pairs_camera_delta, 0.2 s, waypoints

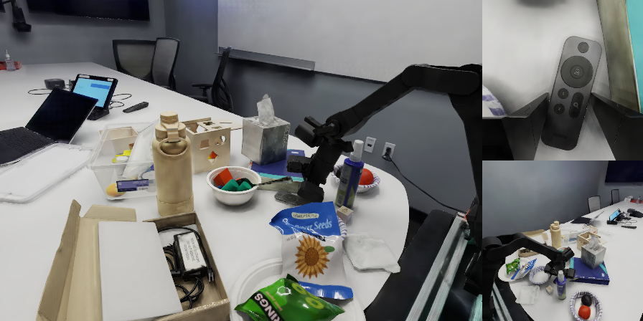R 170 111 778, -33 82 47, 30 -39 87, 48. Camera 445, 4 -90 -43

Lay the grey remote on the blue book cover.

position x=+7 y=-44 z=-23 rotation rx=-0.2 ry=+1.9 rz=+0.8 grip=-43
